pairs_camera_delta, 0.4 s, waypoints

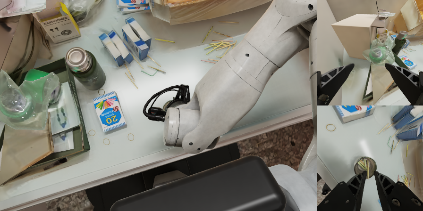R 55 11 829, -6 -14 99, 13 -98 -13, 21. L -427 113 651, 4 -68 73, 100 5 0, 82. Camera 890, 0 -18 -98

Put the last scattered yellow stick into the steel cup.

R: position x=+1 y=-28 z=-29 rotation rx=+0.2 ry=-7.3 rz=+5.8 grip=+1
